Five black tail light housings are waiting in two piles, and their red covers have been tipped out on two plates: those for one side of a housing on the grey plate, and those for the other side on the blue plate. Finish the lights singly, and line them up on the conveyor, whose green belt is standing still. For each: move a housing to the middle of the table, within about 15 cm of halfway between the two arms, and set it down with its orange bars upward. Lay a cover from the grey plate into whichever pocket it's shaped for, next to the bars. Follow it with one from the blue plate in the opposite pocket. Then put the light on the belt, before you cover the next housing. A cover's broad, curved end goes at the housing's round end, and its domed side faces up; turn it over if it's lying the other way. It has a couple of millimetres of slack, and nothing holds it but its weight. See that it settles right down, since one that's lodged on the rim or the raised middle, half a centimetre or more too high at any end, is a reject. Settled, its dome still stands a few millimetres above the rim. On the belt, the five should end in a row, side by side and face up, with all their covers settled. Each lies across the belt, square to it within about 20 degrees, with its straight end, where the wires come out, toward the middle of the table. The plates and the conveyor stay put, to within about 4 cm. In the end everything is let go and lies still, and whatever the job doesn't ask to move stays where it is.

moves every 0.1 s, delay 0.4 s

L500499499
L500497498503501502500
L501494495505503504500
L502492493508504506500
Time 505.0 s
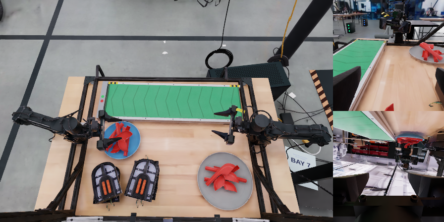C565 R558719339403511520481510402080 L455713327599506510509501400080

L503490490510506508500
L504488488512508510500
L505487486513510512500
L506487483515512514500
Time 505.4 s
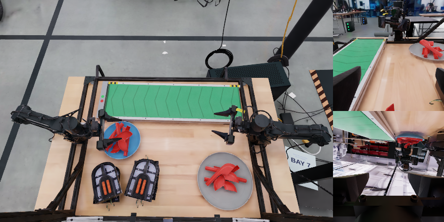C565 R558719338403511520481510402080 L455711326599511507507507400080

L508487481516513514500
L510487480517514515500
L511487478517516515500
L512488475517518516500
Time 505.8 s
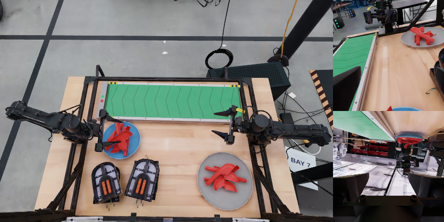C565 R558719338403511520481510402080 L457706320596527498491525404080

L513490473517520516500
L514493473516521517500
L515495473515522517500
L516496472513522516500
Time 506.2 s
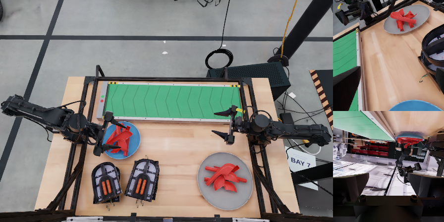C565 R558719338403511520481510402080 L461702312586549486464541416080

L516500471512523516500
L515502471510523515500
L514505472508523515500
L513507473507523515500
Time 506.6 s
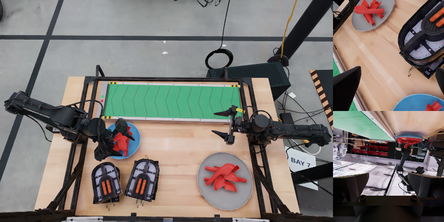C565 R558719338403511520481510402080 L468701301565572476431543442080

L511509474506522514500
L510510475504521513500
L509511476502519512500
L507512478501517512500
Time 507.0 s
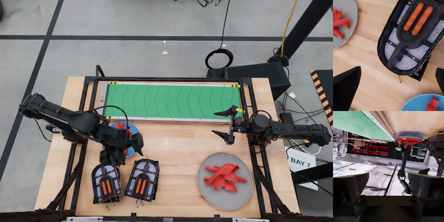C565 R558719338403511520481510402080 L473703290538587469409530472080

L505512481500516511500
L504512483499515510500
L503511485499513508500
L503510488499510507500
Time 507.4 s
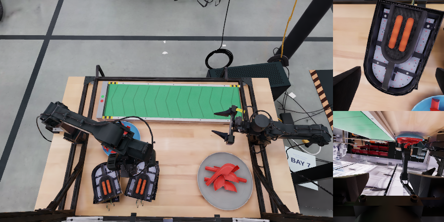C565 R558719338403511520481510402080 L477708280513593466401513499080

L501508490499508505500
L500506493499506504500
L500502496499503502500
hold
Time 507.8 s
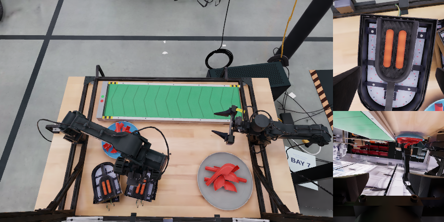C565 R558719338403511520481510402080 L478713274495593464401501516080

hold
hold
hold
hold
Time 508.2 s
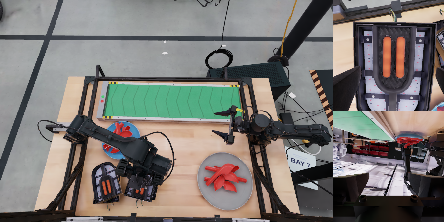C565 R558719338403511520481510402080 L478715272489592463402497521080

L500506500500501501491
L501512500500501501491
L500516500500500501494
L500515500
L500509500
L500509500
L500512500
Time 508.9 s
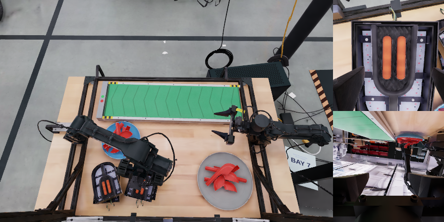C565 R558719338403511520481510402080 L478719272488592463403496522071

L500510500
L500505500
L500503500
L500503500
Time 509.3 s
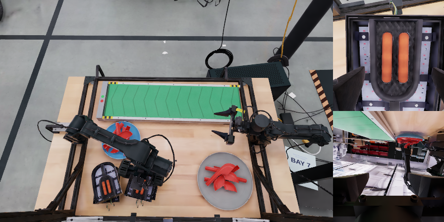C565 R558719338403511520481510402080 L478723272488592463403496522071

L500503500
L500502500500500501460
L499501500500500501460
L499500500500501500460
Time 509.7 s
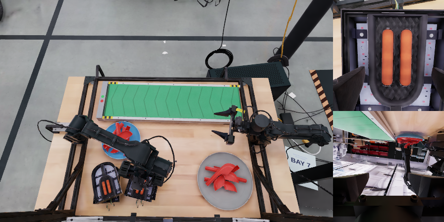C565 R558719338403511520481510402080 L478725272488592463403496522071

L499501500500501500460
L499500500500500500460
L500500500500500500460
L499494500
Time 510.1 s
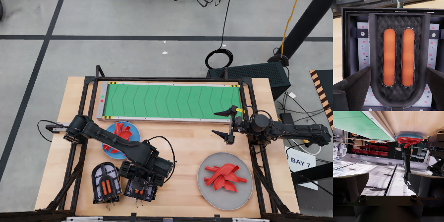C565 R558719338403511520481510402080 L478725272488592463403496522058

L499488500
L501473500497500496490
L501463500494500491490
L501456500493500489490
